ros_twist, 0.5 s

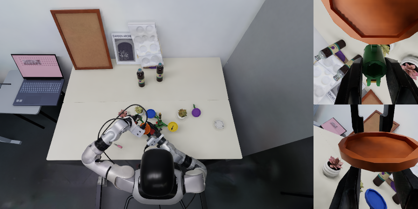R 276 76 189, 67 72 15, 51 -61 61, 35. L 310 122 202, 52 -35 -78, -51 61 -61, 25. Camera -9 14 1030, 44 1 -90, 3 -100 1

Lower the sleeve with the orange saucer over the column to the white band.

right_twist: {linear: {x: 0.014, y: 0.016, z: 0.004}, angular: {x: 0.00, y: 0.00, z: 0.00}}
right_gripper: {position: 0.036}
left_twist: {linear: {x: 0.000, y: 0.000, z: 0.000}, angular: {x: 0.00, y: 0.00, z: 0.00}}
left_gripper: {position: 0.000}
